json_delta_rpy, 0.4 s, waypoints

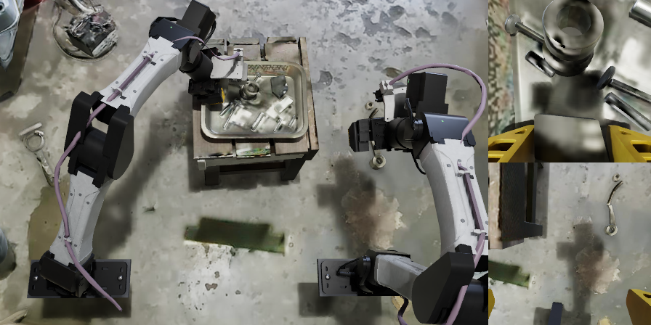R 293 -325 130, 32 4 -95, 12 -99 -1, 92. L 440 13 38, -2 -47 -88, -100 5 -1, 46. Camera 1 5 976, 26 -5 -96, 0 -100 5

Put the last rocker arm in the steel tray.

{"right": {"grip": 0.99}, "left": {"position": {"x": -0.1, "y": 4.4, "z": -7.3}, "rotation": {"roll": -0.7, "pitch": 1.3, "yaw": 0.5}, "grip": 0.64}}
